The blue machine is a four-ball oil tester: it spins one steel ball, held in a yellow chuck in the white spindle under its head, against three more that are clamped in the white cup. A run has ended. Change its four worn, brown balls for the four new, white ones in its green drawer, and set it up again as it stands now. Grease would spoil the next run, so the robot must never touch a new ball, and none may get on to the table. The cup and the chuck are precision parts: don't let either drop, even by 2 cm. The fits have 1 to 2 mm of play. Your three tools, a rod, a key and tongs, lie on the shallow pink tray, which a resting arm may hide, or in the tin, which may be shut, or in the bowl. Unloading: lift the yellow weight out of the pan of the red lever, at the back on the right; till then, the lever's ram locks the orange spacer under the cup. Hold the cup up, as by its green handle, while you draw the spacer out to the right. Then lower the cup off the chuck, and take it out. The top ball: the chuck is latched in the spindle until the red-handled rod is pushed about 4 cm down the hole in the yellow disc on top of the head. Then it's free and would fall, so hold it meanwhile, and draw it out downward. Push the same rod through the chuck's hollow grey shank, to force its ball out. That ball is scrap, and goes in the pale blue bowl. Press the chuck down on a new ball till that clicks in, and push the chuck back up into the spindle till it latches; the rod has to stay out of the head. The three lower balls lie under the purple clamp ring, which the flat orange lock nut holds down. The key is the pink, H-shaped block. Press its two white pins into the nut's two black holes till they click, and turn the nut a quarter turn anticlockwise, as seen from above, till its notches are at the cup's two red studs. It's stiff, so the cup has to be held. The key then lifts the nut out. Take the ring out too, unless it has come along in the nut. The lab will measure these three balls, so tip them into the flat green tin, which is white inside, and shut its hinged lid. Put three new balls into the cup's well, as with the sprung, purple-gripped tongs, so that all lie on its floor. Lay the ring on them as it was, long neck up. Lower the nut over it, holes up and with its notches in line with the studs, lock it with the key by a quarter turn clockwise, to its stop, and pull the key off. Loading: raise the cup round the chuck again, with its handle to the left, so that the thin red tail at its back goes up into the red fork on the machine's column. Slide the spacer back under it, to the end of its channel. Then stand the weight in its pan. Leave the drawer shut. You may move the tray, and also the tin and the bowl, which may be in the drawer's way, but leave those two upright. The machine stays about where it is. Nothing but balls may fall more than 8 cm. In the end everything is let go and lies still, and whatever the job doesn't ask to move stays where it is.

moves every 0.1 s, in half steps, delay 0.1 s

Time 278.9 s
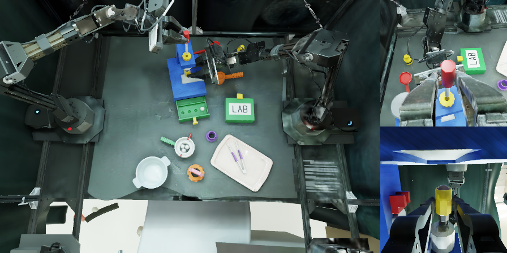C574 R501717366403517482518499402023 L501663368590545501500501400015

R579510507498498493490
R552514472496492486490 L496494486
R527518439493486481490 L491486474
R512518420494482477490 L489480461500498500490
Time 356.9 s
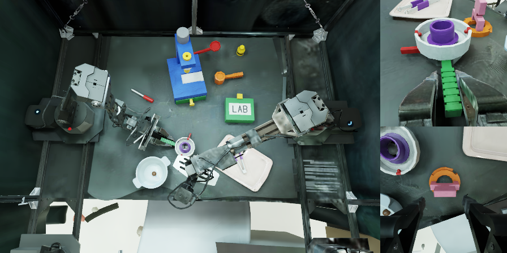C574 R507729271500600499589500455055 L485743300589524462461500408016

hold
hold
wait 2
R500508500
R502518501
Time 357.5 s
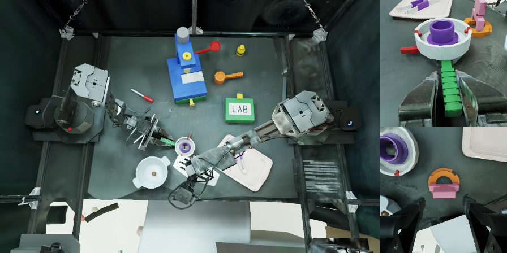C574 R508729271500600499589500455055 L485743300589524462461500408016

R502526501
R499524502
R499516502
R499514502
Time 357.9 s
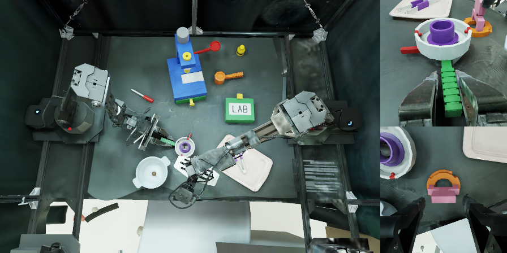C574 R508733272500600499589500455055 L485743300589524462461500408016

R499516502
R499514502
R500516500
R500516500
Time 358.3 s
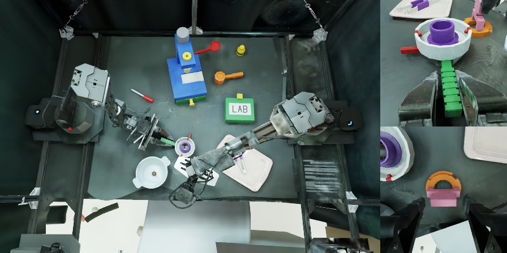C574 R508735271500600499589500455055 L485743300589524462461500408016

R500510500
R499506502
hold
hold
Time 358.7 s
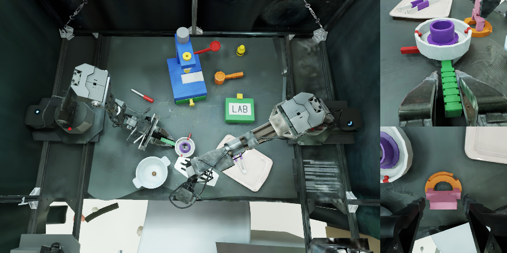C574 R508737271500600499589500455055 L485743300589524462461500408016

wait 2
R498500499500502500460
R499502502500502500460
R500502500500502500460
R498498501499502502463
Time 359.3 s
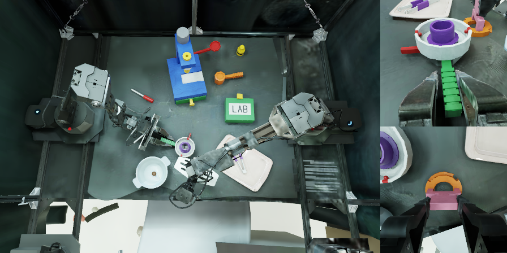C574 R508737271500600499589500455037 L485743300589524462461500408016

R500498500500500500463
R500500500500500500463
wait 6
R499472502
R500446500
R494430505499494502490
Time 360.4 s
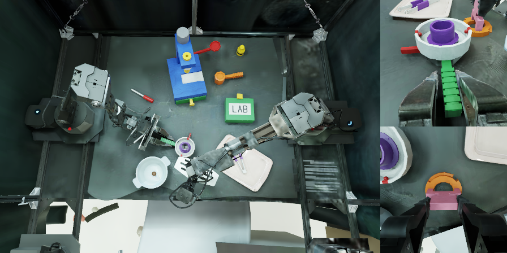C574 R509736272502600501589498455037 L485743300589524462461500408016

R485418508498488506490
R482426520498474506490
R475438534498466506490
R472448544498462506490
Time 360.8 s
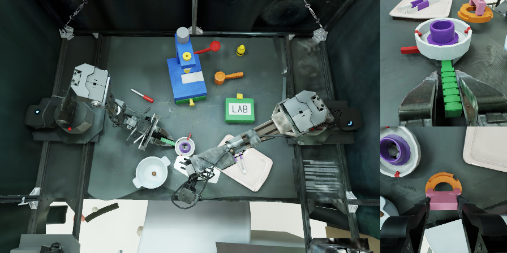C574 R508729274503600501594498466037 L485743300589524462461500408016

R471452548496460505490
R471454548496458505490
R472452546496458505490
R471452548498458506490
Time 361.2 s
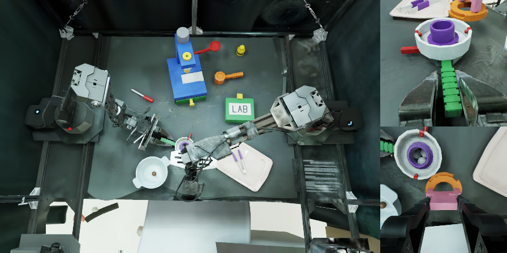C574 R505725280503600500600497492037 L485743301589524462461500408016

R465452561500460506490
R464452573500462506490
R466456571500462506490
R474462553499462504490
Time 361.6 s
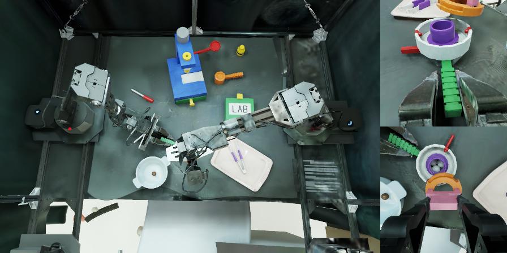C574 R501721289503600501598497520037 L485743301589525463461500408016

R479466535499464504490
R485472523499476504490
R490488514499490504490
R491498510
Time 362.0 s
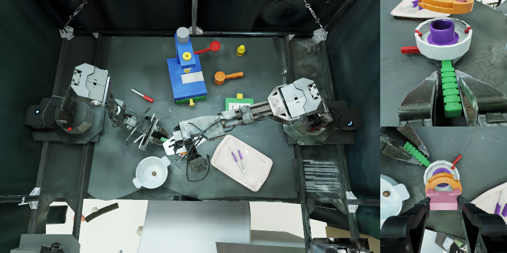C574 R498718295502600501592498538037 L485743301589525463461500408016

R494506507499496502490
R498510508
R500510508
R500512506
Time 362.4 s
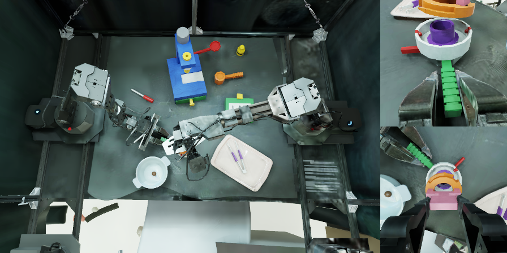C574 R497719295500600501592500539037 L485743301589525462461500408016

R498514506
R500516506
R500510506
R500508506
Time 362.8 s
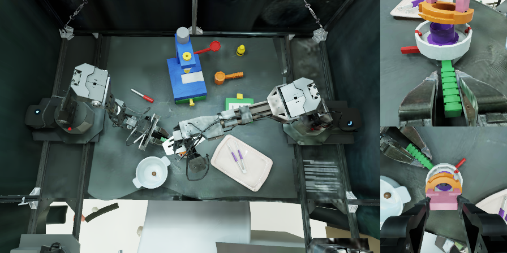C574 R497721295499600501592500539037 L485743301589525462461500408016

R500504506
R502504507
R502504507
R501504504
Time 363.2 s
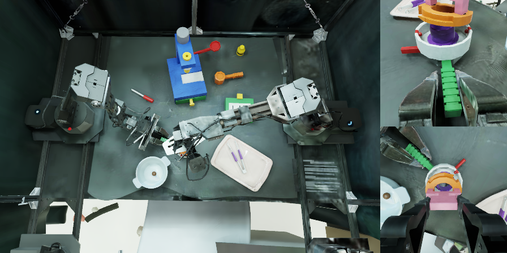C574 R497721296500600501592500540037 L485743301589525462461500408016

hold
hold
hold
hold
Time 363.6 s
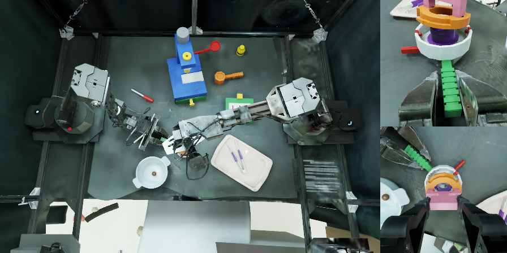C574 R497722296500600501592499540037 L485743301589525462461500408016

R499498502
R499498502
R501500504
R500500506
R501502502
R502504501
R500504500
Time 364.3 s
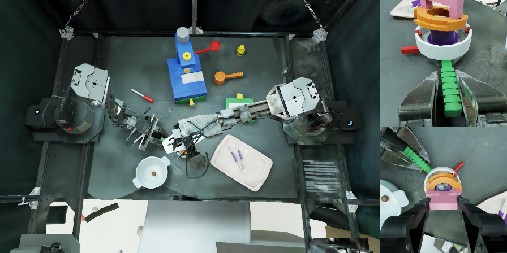C574 R497722297501600501592499540037 L485743301589525462461500408016

R502504499
R502506499
R500506500
R500504500
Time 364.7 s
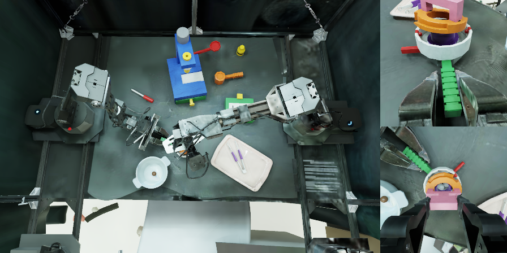C574 R497723297500600501592499540037 L485743301589525462461500408016

R502506501
R502508499
R502510501
R502506501
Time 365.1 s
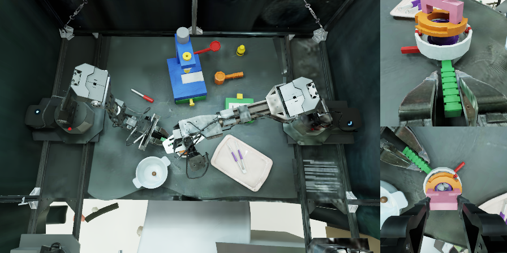C574 R497723297500600501592500540037 L485743301589525462461500408016

R502506501
R502504499
hold
hold
hold
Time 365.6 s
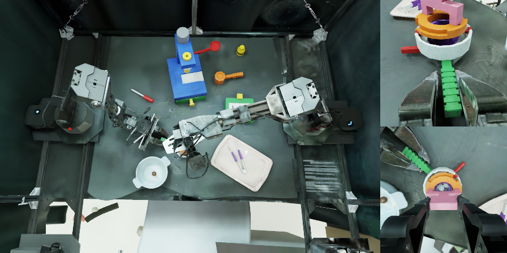C574 R497724297500600501592499540037 L485743301589525462461500408016

hold
hold
hold
hold
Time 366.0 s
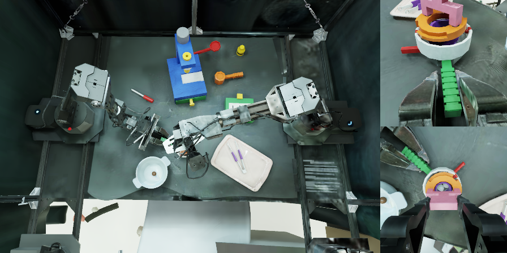C574 R497724297500600501592499540037 L485743301589525462461500408016

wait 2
R499498498
hold
R499500498
R497500497
R497500497
R497500497
R497498497
R495500496
R497504497
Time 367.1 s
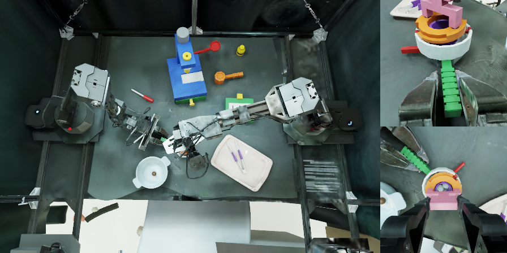C574 R497725297501600501592499540037 L485743301589525462461500408016

R497504497
R497504497
R499506498
R499508498
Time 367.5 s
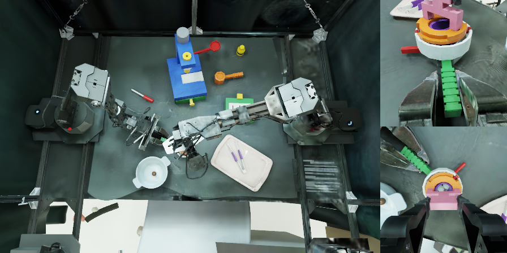C574 R497726297500600501592499540037 L485743301589525462461500408016

R499508498
R501510496
R502510499
R502506499
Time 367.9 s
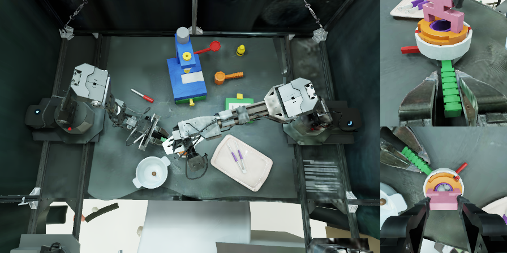C574 R497726297500600501592500540037 L485743301589525462461500408016

R502506499
R502506499
R502506501
R502506499
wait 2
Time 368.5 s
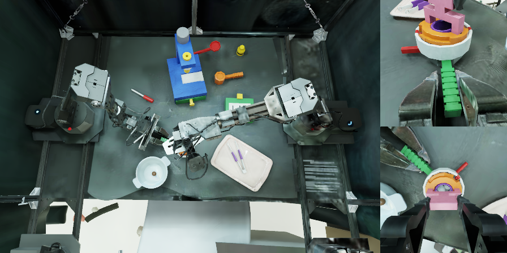C574 R497727296500600501592500540037 L485743301589525462461500408016

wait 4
R500504500
R500506500
R502508501
R500506500499500502490
R499504502
R498504499501500504490
